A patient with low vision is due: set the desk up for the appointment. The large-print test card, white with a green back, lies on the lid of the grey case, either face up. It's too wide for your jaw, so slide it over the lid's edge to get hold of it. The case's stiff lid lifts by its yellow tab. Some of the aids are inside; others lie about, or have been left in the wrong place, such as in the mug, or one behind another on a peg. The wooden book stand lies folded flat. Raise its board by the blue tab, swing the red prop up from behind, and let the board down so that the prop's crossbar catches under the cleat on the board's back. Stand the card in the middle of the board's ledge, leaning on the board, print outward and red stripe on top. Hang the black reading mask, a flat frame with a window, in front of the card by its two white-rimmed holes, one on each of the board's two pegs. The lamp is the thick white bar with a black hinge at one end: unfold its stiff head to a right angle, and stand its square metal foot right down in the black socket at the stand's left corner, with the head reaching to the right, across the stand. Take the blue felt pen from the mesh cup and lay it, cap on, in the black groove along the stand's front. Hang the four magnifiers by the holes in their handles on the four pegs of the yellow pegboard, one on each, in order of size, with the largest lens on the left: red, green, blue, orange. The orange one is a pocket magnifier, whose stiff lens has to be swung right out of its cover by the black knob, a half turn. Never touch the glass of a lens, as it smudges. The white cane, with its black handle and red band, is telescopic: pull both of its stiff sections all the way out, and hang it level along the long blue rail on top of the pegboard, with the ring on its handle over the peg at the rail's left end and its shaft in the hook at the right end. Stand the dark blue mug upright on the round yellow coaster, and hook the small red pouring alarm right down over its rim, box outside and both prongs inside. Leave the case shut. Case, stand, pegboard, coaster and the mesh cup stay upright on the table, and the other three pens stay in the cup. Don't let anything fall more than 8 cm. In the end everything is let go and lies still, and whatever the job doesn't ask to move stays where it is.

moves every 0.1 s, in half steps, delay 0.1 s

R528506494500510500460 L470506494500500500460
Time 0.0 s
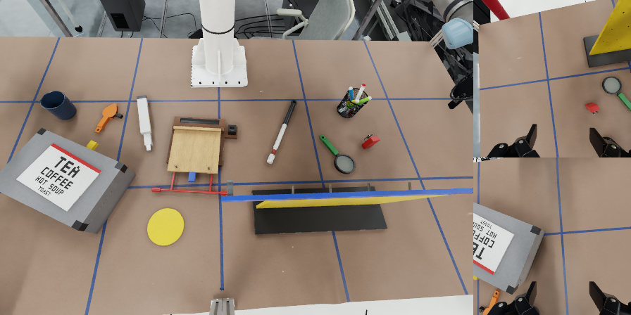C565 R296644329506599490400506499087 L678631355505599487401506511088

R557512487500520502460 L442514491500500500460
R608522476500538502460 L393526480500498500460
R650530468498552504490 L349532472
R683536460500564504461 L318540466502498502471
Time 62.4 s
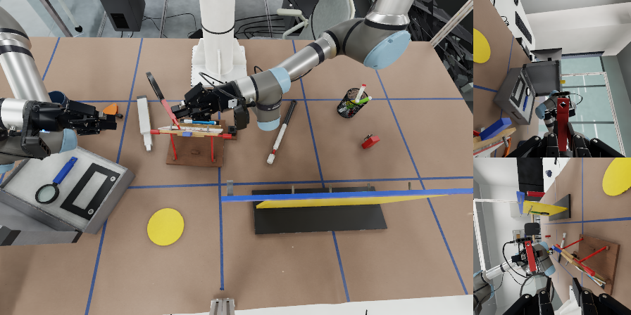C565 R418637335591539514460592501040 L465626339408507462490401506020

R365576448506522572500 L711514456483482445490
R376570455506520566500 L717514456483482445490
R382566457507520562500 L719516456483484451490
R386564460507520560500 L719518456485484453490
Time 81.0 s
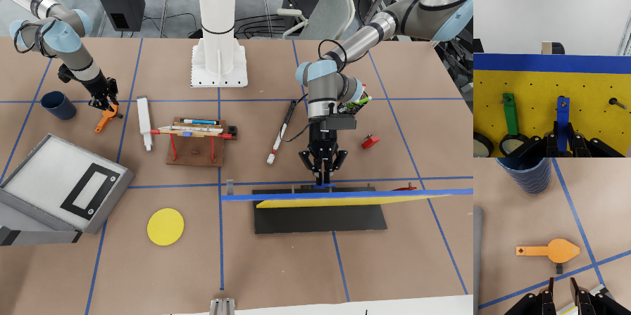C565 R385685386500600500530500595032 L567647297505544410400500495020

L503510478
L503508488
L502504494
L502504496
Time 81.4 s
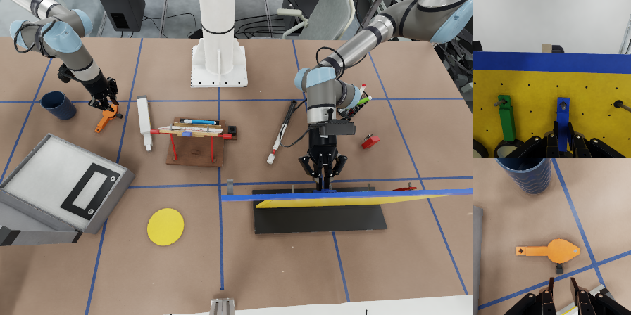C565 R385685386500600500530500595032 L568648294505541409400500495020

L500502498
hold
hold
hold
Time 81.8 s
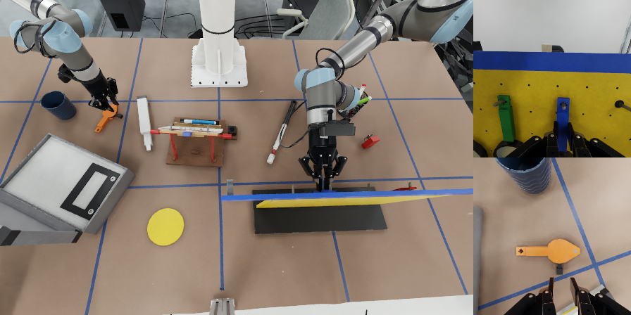C565 R385686386500600500530500595032 L568648294505541409400500495020

hold
R500518498 L500500502502500500521
R500538498 L500500502500500500521
R500562498 L498488528502500500521
R502582498 L497476552500500500521
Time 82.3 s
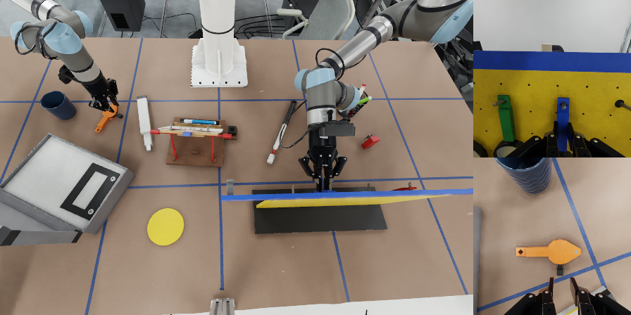C565 R384687386500600500530500595032 L568648294505541409400500495023

R502582498 L496468570500500500514
R502578498 L495466582
R502558500 L496472564
R502538500 L497482546
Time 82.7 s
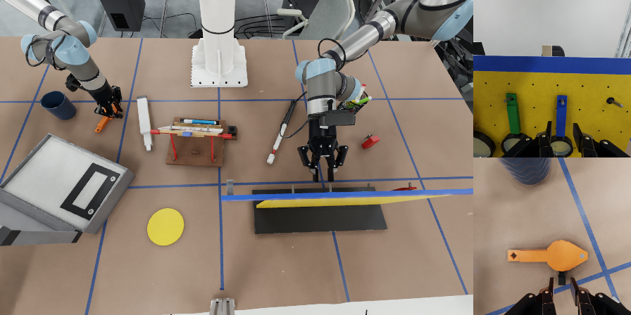C565 R384697385500600500530500595032 L568645301505541409400500495041

R502522500 L499490526
R502510500 L499496514
R502504500 L500498508
L500500504
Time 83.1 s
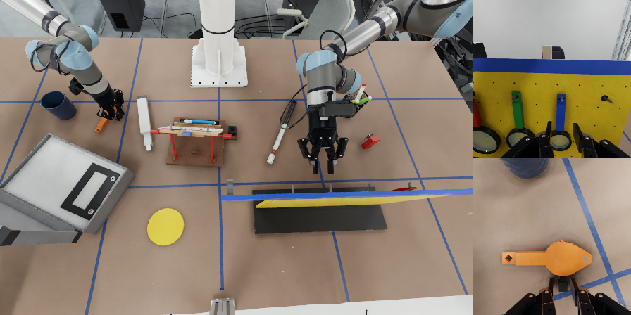C565 R385700385500600500530500595032 L567643305505541409400500495041

hold
hold
hold
hold
R500498500500500500468 L475496513507506510500
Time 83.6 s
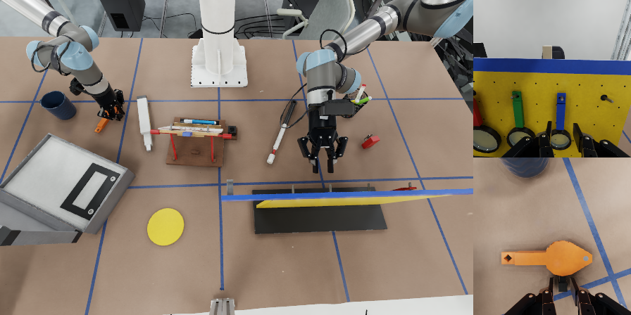C565 R385700385500600500530500595032 L567643306505541409400500495041

R500498500500500500468 L451490525517512521500
R500498500500500500468 L409482547530522540500
L378474563541530554500
R498500500500500500480 L351466578548538567500
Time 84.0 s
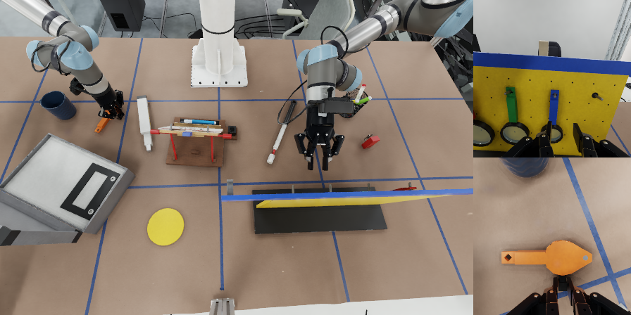C565 R385700385500600500530500595014 L560642309495548413401489500041

R498500500500500500486 L335462589554542575500
R498476500500500500486 L322456596558546579500
R500452500500500500486 L316454600560546581500
R510418497498500494490 L316450604559548583500
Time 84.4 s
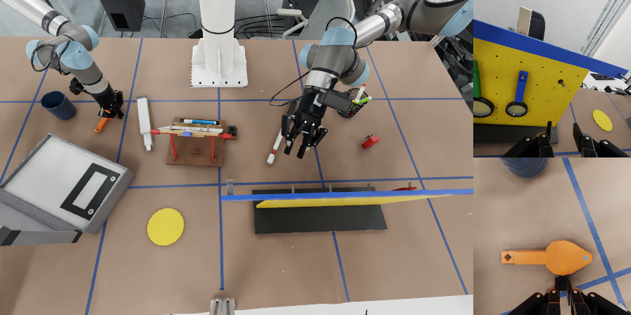C565 R385699385500600500530500595014 L543639318468559426408462510041

R520390493497502490490 L316452604559548583500
R551368485493504474490 L318452604561548584500
R579354476490506457490 L320452604562548582500
R604344468489508443490 L322452602562548582500
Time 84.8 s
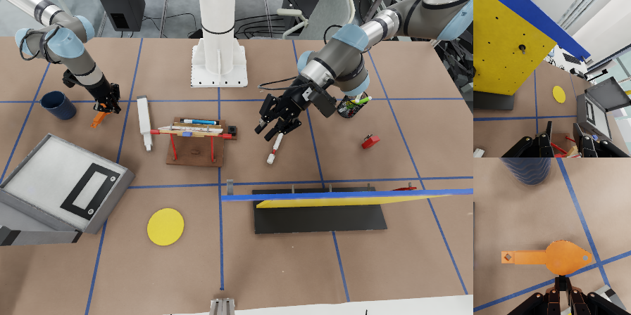C565 R388686384507600498531500595014 L517633332430555454434426511041

R622340463488508433490 L322452602562548582500
R632336463486506425490 L324452602560548581500
R638336466484506419490 L324452604560548581500
R642336470485502411490 L330454601558548579500
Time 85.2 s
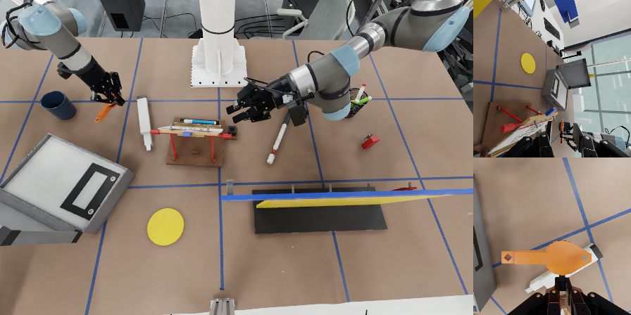C565 R401669380530595493533496594014 L498628342410538478461408502041

R646336474485500403490 L338456597556546575500
R646338476490494399490 L365462583548540565500
R648338476494490397490 L388468570539532552500
R644336474498484400490 L425478548528522536500
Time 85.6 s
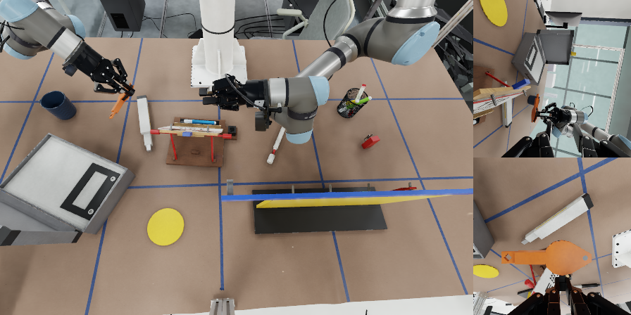C565 R419650377564576488531489595014 L478623354400510502490402484041

R642336474499480404490 L454486531517514523500
R640336470503474406490 L475492517509508513500
R640338468505472410490 L488496507504504506500
R632344467505470416490 L494498504
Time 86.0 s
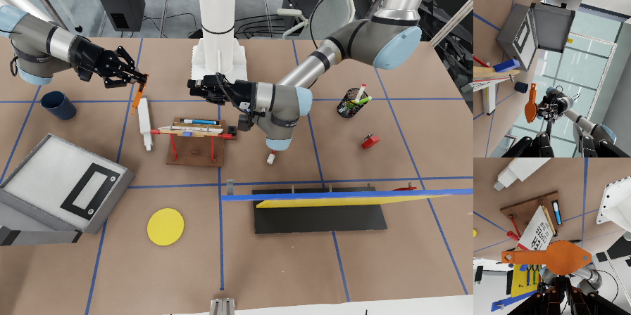C565 R437630373590544493517480596014 L471621358400497509500403476041

R626350469504470420490
R606374474504474434490
R587394477503478444490
R559428483502484462490
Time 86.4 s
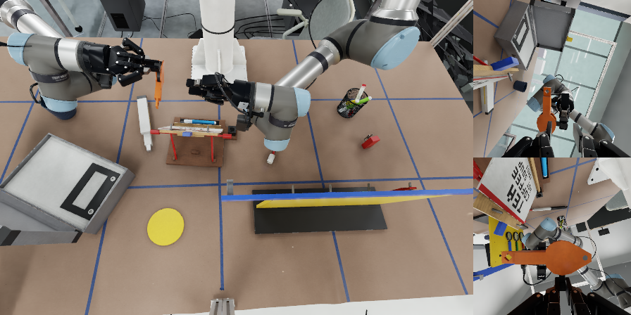C565 R453613370599512505498475597014 L470620359401496510501403475041

R537454488501490476490
R518476493501494488490
R508488496500498494490
R504494496
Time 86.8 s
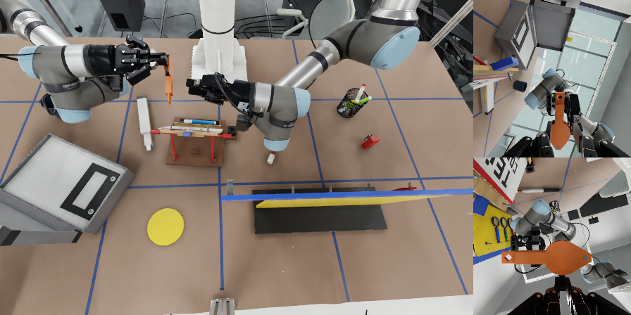C565 R458606368599499510490475596014 L470620359401496510501403475041

R502496498
hold
hold
hold
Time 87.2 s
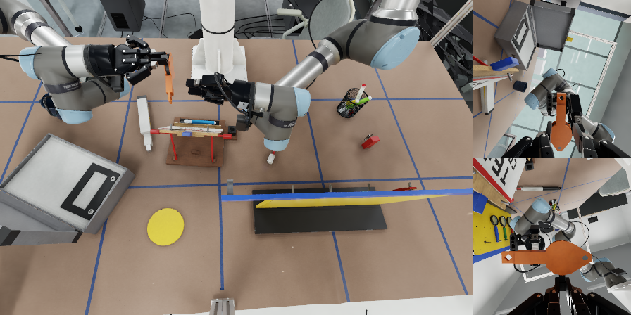C565 R459605368599498510490475596014 L470620359401497510501403475041

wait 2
L474498501502498498500
L448494503502498494500
L428494506502498494500
L413492509
L429494508
L450496505
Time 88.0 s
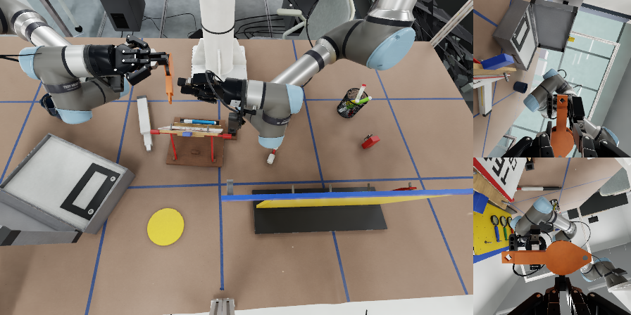C565 R458605368599499510490475596014 L464620359400499509499403474041

L470500504
L484500503
L490500501
L494500502
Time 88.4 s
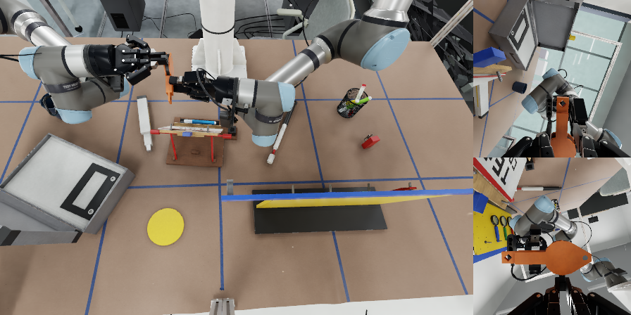C565 R458605368599499510490475596014 L459620360400499509498403474041

hold
hold
hold
hold
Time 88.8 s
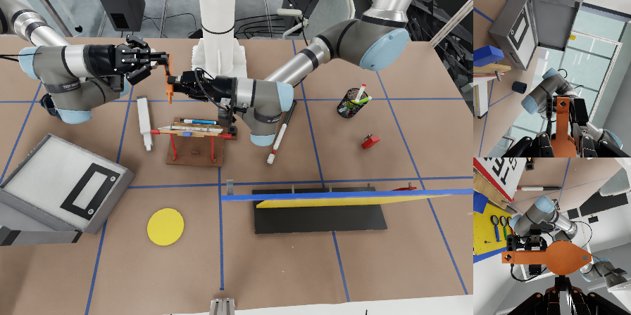C565 R458605368599499510490475596014 L458620360400499509498403474041

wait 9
L502500498500500500460
L502500498500500500460
L500500498500500500460
hold
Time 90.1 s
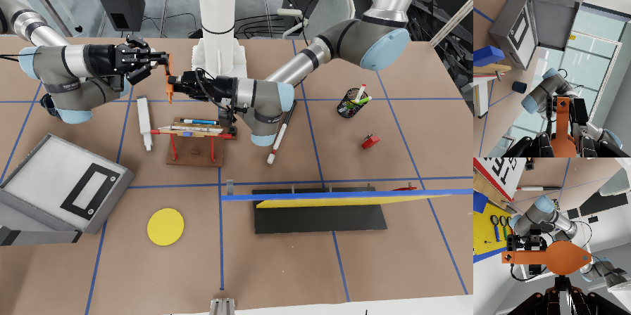C565 R458605368599498510490475596014 L459620360400499509499403474027

R500498502494500500490 L500502500500500500473
R500496504488500499490 L500500500500500500480
R499490510468500496490 L500500500500500500480
R497482516452500495490 L498500500500500500480
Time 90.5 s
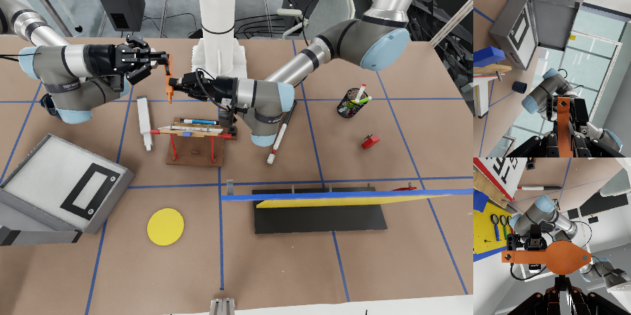C565 R458605368599498510490478597014 L459620360400499509498403474020

R497478526434500492490
R496476532422502492490
R496476538414502491490
R496478544410502491490
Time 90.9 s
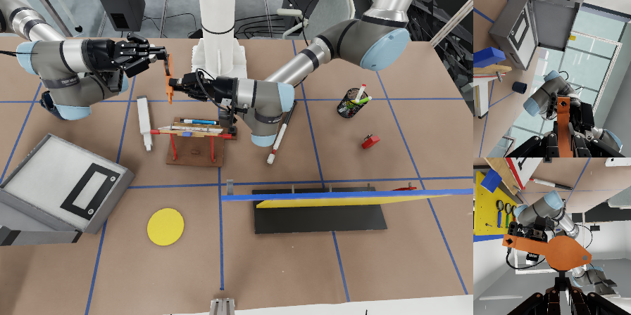C565 R458603370599498510490502599014 L459620359400499509498403474020

R495482546406502491490
R495484548406502491490
R495490550404500491490
R495494550404500489490
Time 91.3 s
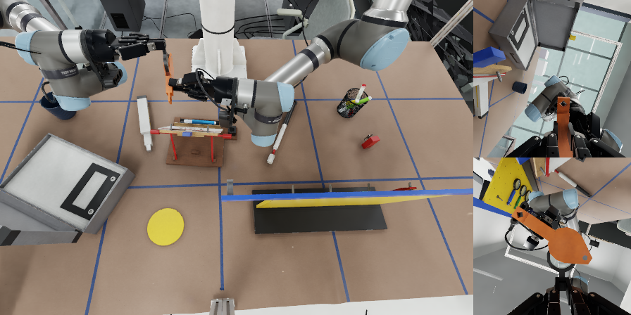C565 R457600376599498510492544589014 L459620359400499509498403474020

R495500552404500489490
R495504552406500489490
R495510550406502491490
R495514548406502491490
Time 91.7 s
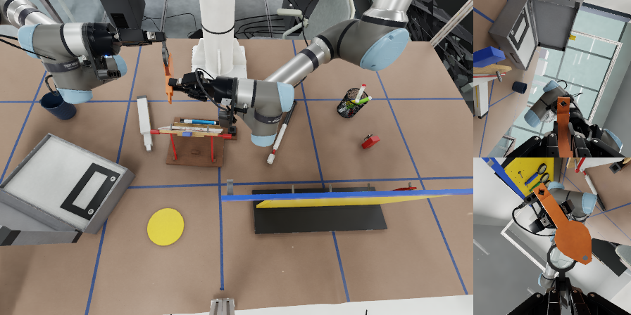C565 R457600382599498511494576565014 L459620360400499509498403474020

R495520546406502491490
R496524544404502491490
R496528542404502491490
R498532540404502489490
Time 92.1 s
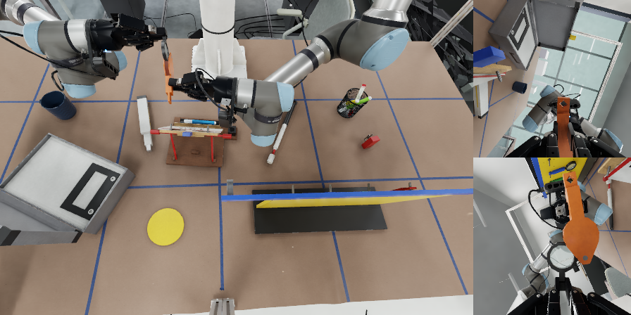C565 R456602388599498511498595531014 L459620360400499509498403474020

R498536536404502489490
R498538532406502489490
R496542528406502491490
R497544524406502491490
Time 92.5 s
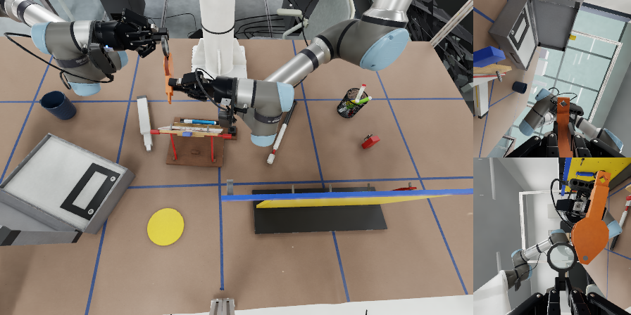C565 R456606391599498511502600497014 L459620360400499509498403474020

R497546520404502491490
R499548516404500491490
R499550510404500491490
R500550506404500491490
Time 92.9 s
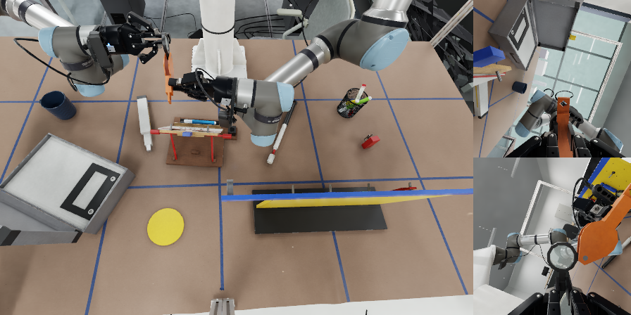C565 R456611394599499511506591458014 L459620360400499509498403474020

R500550500404500491490
R502550496404502489490
R503550490404502489490
R503548486404502489490
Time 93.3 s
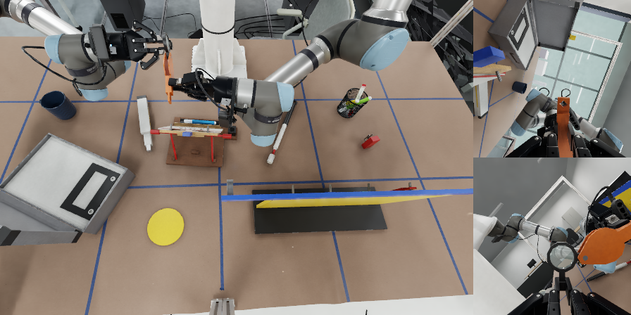C565 R456617394599499511509567426014 L459620360400499509498403474020

R503544482410502491490
R503540480416502491490
R503530482434500492490
R503522484448500495490
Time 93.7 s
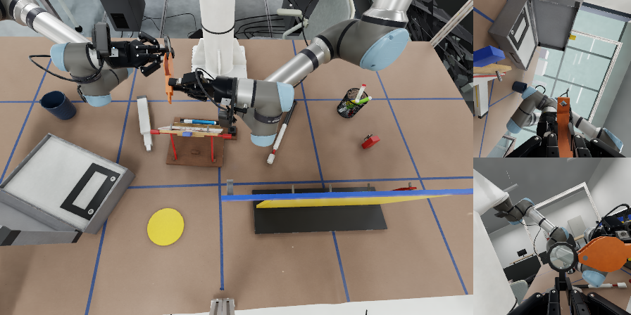C565 R456622392599499511511534407014 L459620360400499509498403474020

R501514490466500496490
R500510494480500499490
R500506494490500499490
R500504496
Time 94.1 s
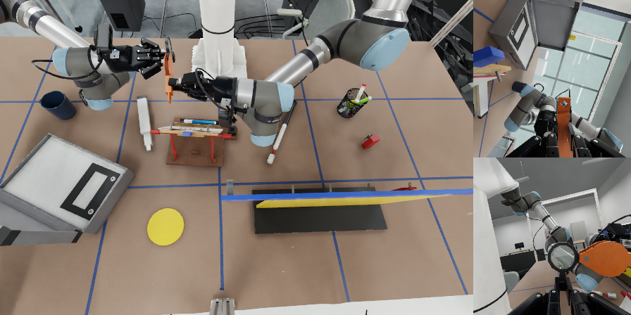C565 R456624391599499511511518402014 L459620360400499509499403474020

hold
hold
hold
hold
R498500498498502500518
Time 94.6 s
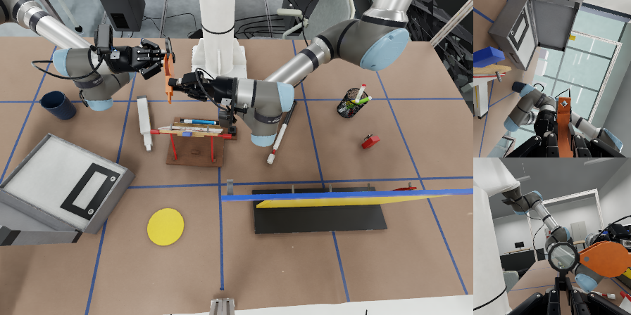C565 R457625391599499512512517402014 L459620359400499509499403474020

R498500498498502500518 L502500502
R470500494500502500518
R442502491500502500518
R406516467511512511513
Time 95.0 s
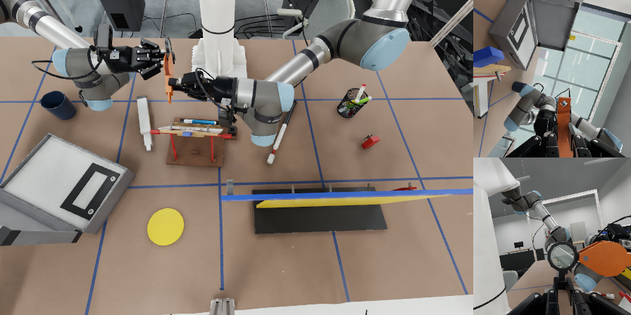C565 R455625390599499511511517402032 L459619360400499509499403474020

R377528445521522519500
R369548415536540534500 L523502479491494487490
R368562390550554545500 L544502460481486477490
R373574375557564553500 L584504425466476456490
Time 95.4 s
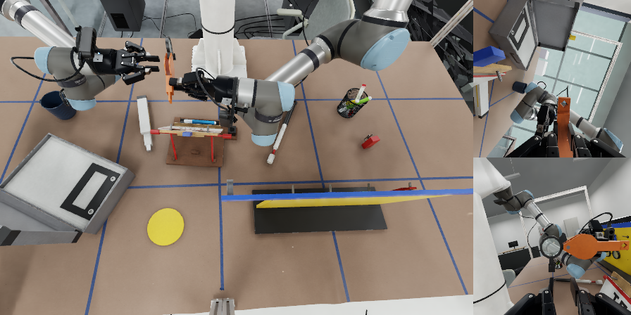C565 R443628385600506503502525403032 L459620359400500508497403475020

R377580365563570558500 L618506398453466441490
R378584361565572560500 L647510380444460427490
R378586361567574560500 L665514371438456418490
R378588361567574560500 L680522370435456412490
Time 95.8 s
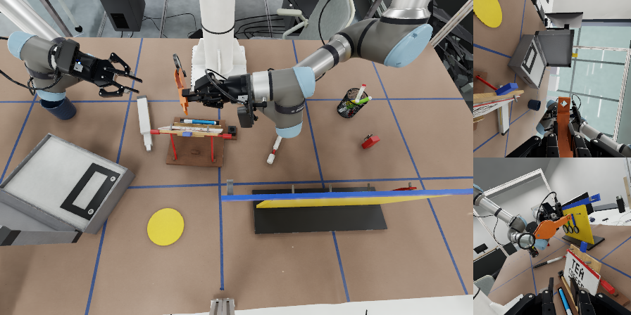C565 R429638369593531481468544416032 L471621348403522494478403490020

R377588363567576560500 L687530372435456408490
R377588365567576560500 L693546379437456404490
R375586365567576562500 L697558387437456402490
R375586365569576562500 L694568391437454402490
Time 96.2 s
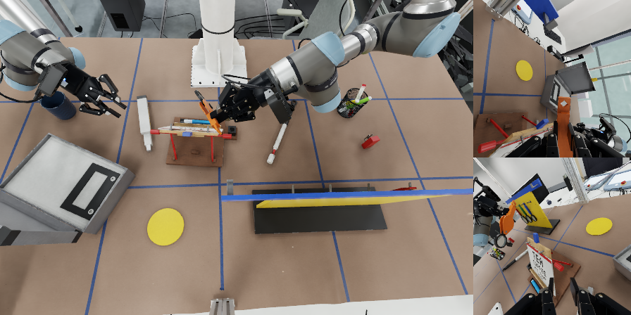C565 R415649352573560468434551445032 L492624333420550467445417507020

R375584367569574562500 L692574393437454402490
R377582369569574560500 L684578396437454402490
R377580369569576560500 L678578396437452404490
R377580371567576560500 L670576397437454406490
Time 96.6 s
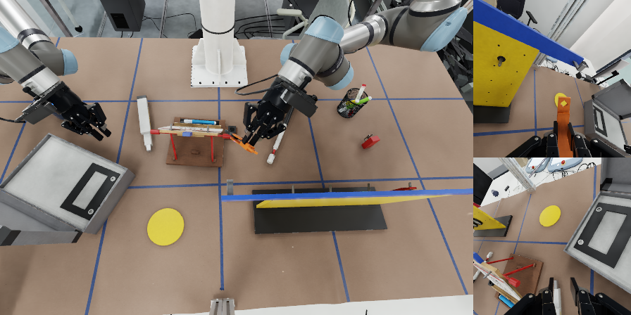C565 R398661333540587472408538488032 L518635317458563435412453511020

R377578371567576560500 L662572399439454410490
R388584384561568555500 L637562413446460423490
R402592398555562549500 L616554428456466435490
R430592428540544534500 L577534452469476454490
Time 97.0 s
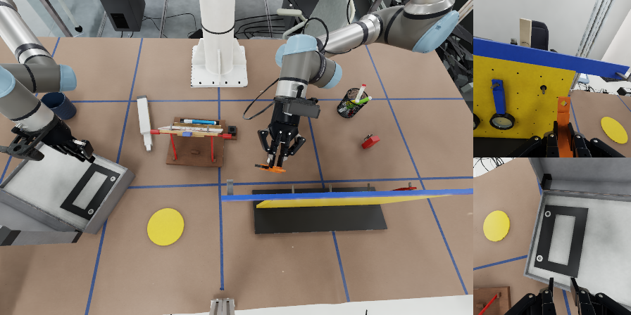C565 R384672318510599489404513524032 L537643305493554416401488500020

R454590455527528522500 L546520470482486471490
R475566475515516513500 L523512485489492483490
R487544487508508506500 L510506493494496492490
R496526496 L504504496
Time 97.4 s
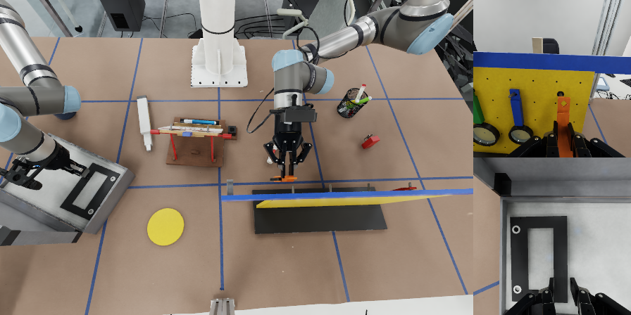C565 R379681312501600500407501536032 L542645302504547412400499495020

R500514500
R500508502
R500504502
hold
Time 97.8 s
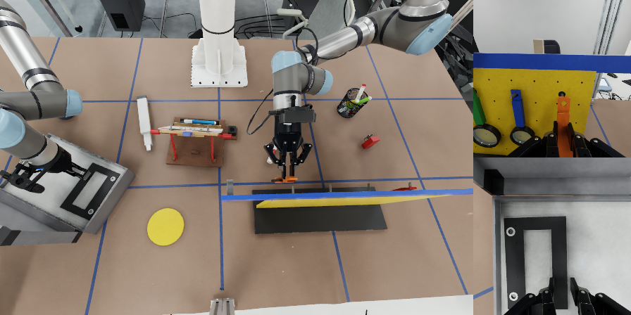C565 R378683312500600500407500537032 L543645302505546412400500494020

hold
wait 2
R500498500500500500508 L501504490
R500498500500500500508 L501508480496500500490
R500498500500500500508 L502510472
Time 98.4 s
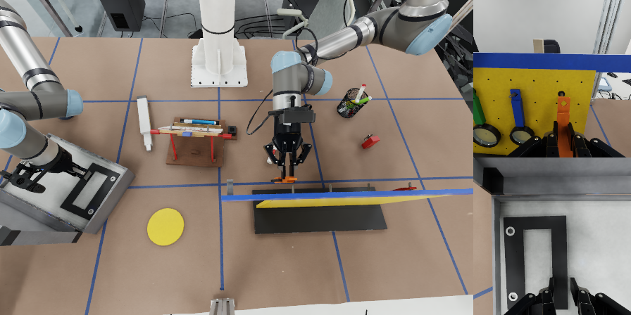C565 R378683312500600500407500537032 L542646302505547412400500494020

R500500500500500500508 L504510468
L504510464
L504512464
L504512460494500500490
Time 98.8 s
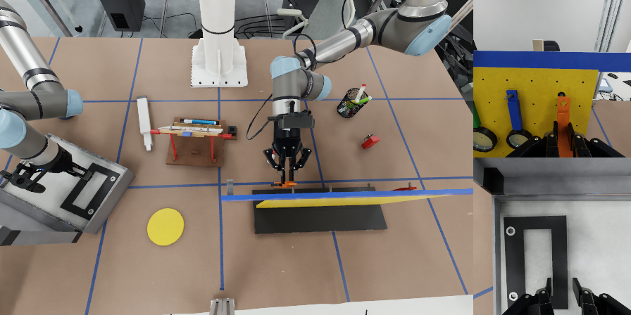C565 R379683312500600500407500536040 L542647298505545411400500495020

L504514458492500500490
L504512466492500500490
L503508476
L505506484
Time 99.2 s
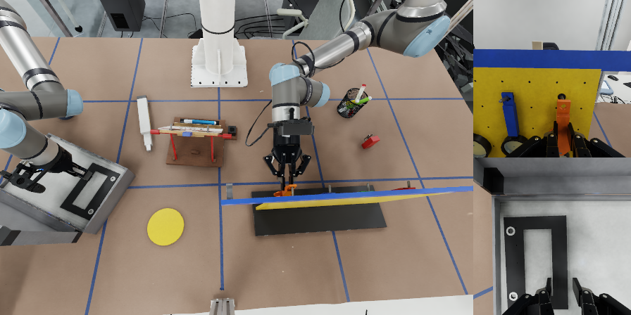C565 R379683312500600500407500536040 L542649294505543410400500495020

L507500490
L504498494
L504496496
L504496496
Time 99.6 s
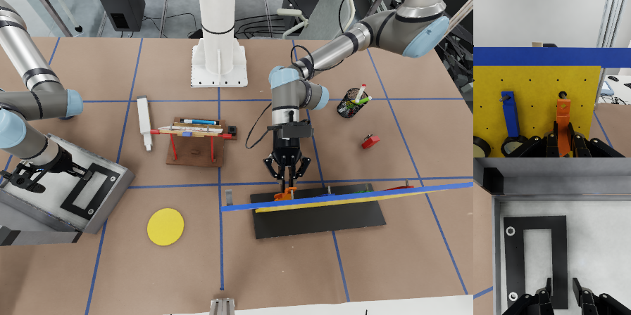C565 R378683312500600500407500537040 L542650293505542409400500495020

L504496496
L502488506502496500490
L499480518506490500490
L495472526508486500490
L492466534510484503490
L490474528508488502490
L493480520504492502490
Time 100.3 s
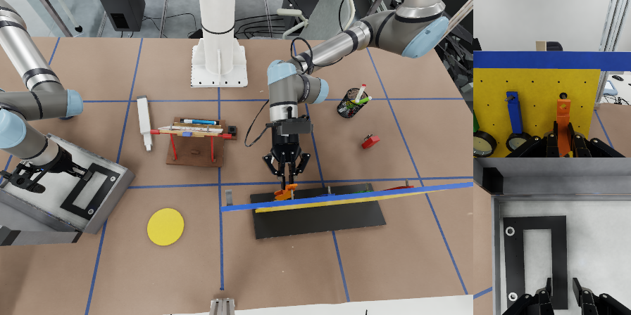C565 R378683312500600500407500537040 L542647296510545411401500489020

L495488512
L498492506
L498494504
L498496502
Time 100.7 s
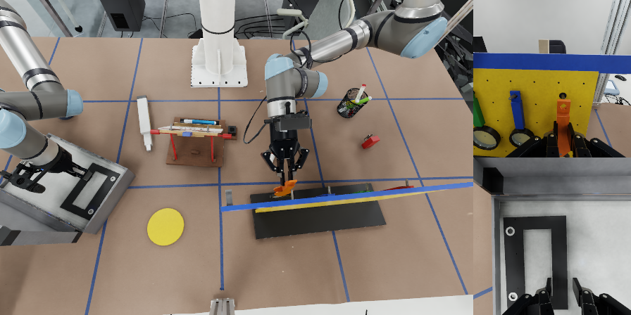C565 R378683312500600500407500537040 L542646297511546412401500487020

hold
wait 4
L500502498510500501490
L500504498520502501490
L500506496530502504490
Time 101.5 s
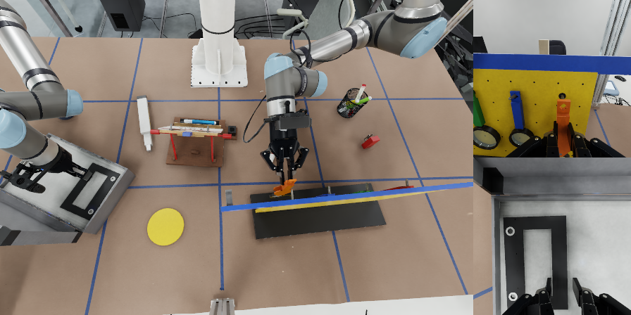C565 R378683312500600500407500537040 L541646298511548413401500487020

L502504494536502504490
L502506494538502504490
L500504496538500504490
L502504496528500504490
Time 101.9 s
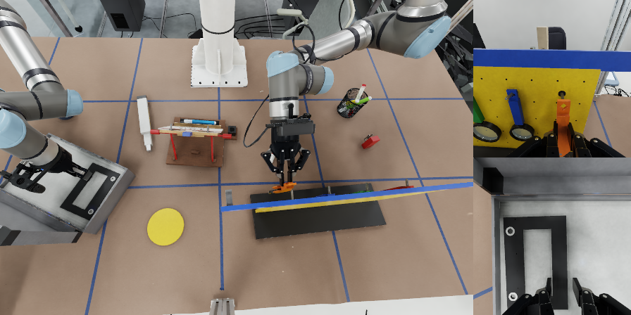C565 R378683312500600500407500537040 L541646297509558419401500488020

L502502498520500501490
L502500498512500501490
hold
hold
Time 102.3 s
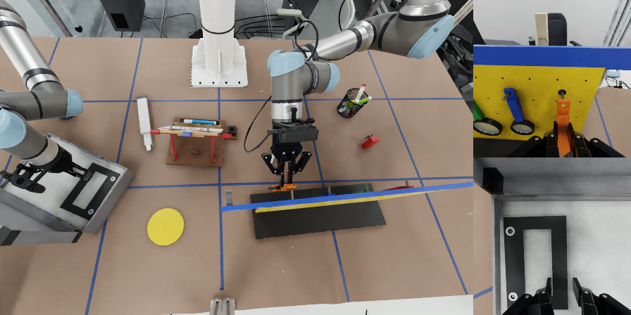C565 R378683312500600500407500537040 L541647297509566426401500488020

hold
hold
hold
hold
